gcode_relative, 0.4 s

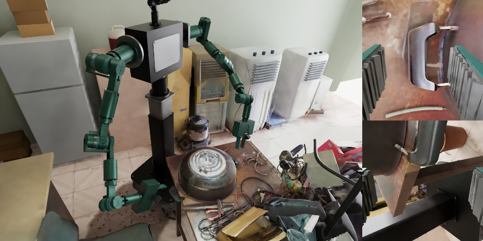R 356 -459 51, 10 82 -57, -6 -56 -82, 63. L 572 51 117, 10 -34 -93, -33 -90 30, 43. Base. Camera 867 -1001 1015, -48 67 -56, 82 58 0

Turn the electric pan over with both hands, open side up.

T1 G91 G1 X-7.0 Y-0.6 Z-7.6 A5.1 B-0.8 C1.5 S62.8
T2 G91 G1 X6.7 Y-0.9 Z-5.4 A0.6 B1.4 C-0.3 S42.0
